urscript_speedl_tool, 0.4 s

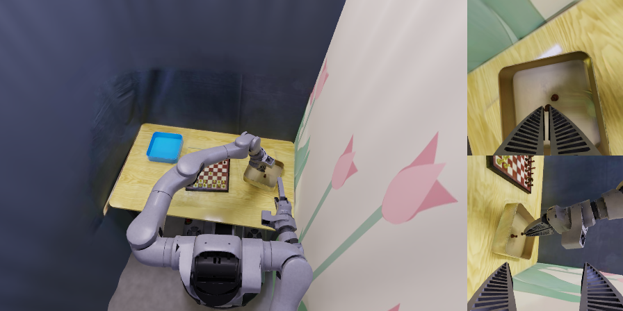R 238 1119 551, 1 34 94, -1 -94 34, 119. L 199 1267 748, 29 95 13, -52 28 -81, 7. Camera 1333, 2 83 55, 100 -3 0

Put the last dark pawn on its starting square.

speedl(in_tool([0.000, 0.000, 0.000, 0.00, 0.00, 0.00]), a=5) # right
rq_move(3) # right
speedl(in_tool([-0.092, 0.026, -0.093, 0.02, -0.07, -0.31]), a=5) # left
rq_move(253) # left
